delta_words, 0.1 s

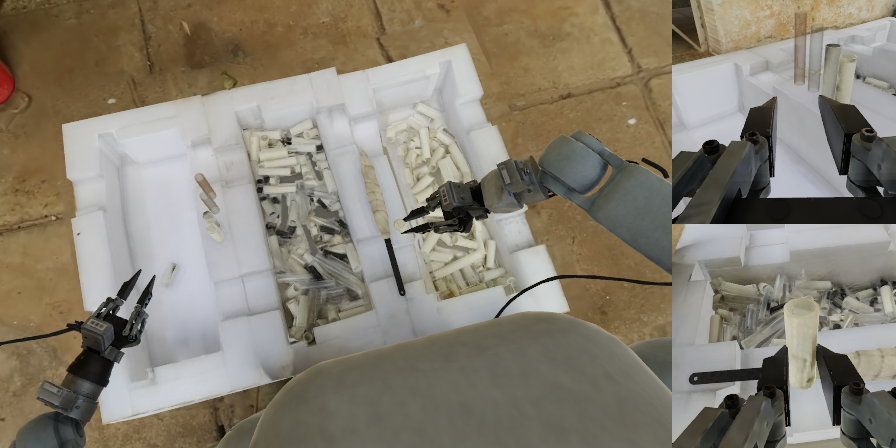R 126 902 252, -80 58 -16, -20 0 98, 19. L -342 914 160, 36 16 92, 93 0 -36, 27. Camera 1185, 0 96 27, 100 0 0

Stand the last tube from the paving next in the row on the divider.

R left 72 up 2 near 16 tipnear 1 cw 4 tipleft 6 close 19 L close 1
